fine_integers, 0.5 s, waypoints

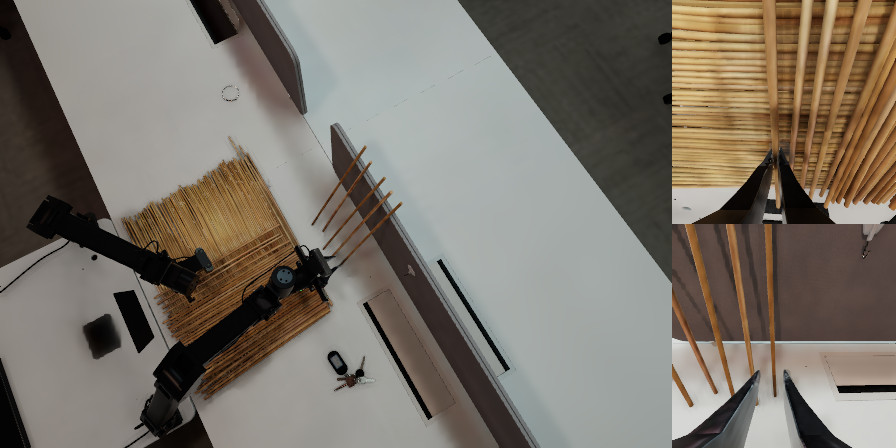R 613 -165 125, 94 0 -35, 0 -100 1, 25. L 207 24 27, -1 2 -100, 5 -100 -2, 6. Camera 542 -332 1303, 11 22 -97, 87 -49 -1
61328,-16495,12541,25731,109,17849,2533,20707,2362,2672,-31165,-849,179,618

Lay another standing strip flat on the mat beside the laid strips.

61318,-16498,12524,25731,109,17849,2608,20859,2116,2069,-31244,-856,103,0
